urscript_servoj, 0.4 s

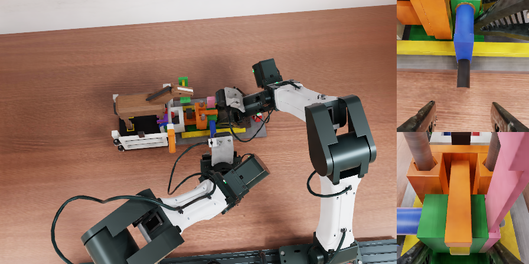R joints 10 130 78 -23 -57 -72, 398 -30 37, -2 85 -53, 100 2 0, 42. L joints -60 105 52 -11 -39 -52, 281 -17 59, 71 3 -71, 4 -100 -1, 41. Camera 49 61 910, 33 -4 -94, -8 -100 1
servoj([0.1770, 2.2627, 1.3638, -0.3990, -0.9974, -1.2528]) # right
rq_move(144) # right
servoj([-1.0395, 1.8375, 0.9096, -0.1973, -0.6824, -0.9088]) # left
rq_move(147) # left

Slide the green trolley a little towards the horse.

servoj([0.1770, 2.2365, 1.3050, -0.4212, -1.0189, -1.2726]) # right
rq_move(160) # right
